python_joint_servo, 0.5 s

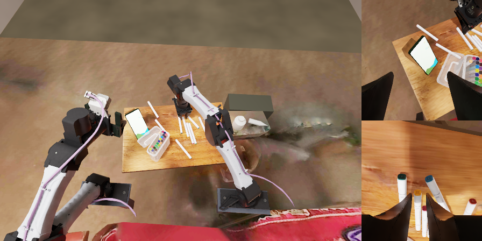R joints 35 152 140 -73 3 18, 404 -23 14, 11 2 -99, 29 -96 1, 21. L joints -13 40 53 -38 4 1, 240 243 270, 86 -27 -44, -29 -96 2, 83. Camera -116 -26 954, 47 2 -88, 5 -100 1
right.servo_j([0.616, 2.654, 2.445, -1.266, 0.044, 0.312])
right.gripper.move(0.021)
left.servo_j([-0.227, 0.705, 0.920, -0.666, 0.067, 0.013])
left.gripper.move(0.083)

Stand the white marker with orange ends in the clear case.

right.servo_j([0.620, 2.578, 2.375, -1.234, 0.050, 0.314])
right.gripper.move(0.000)
left.servo_j([-0.219, 0.685, 0.945, -0.671, 0.085, 0.035])
left.gripper.move(0.084)
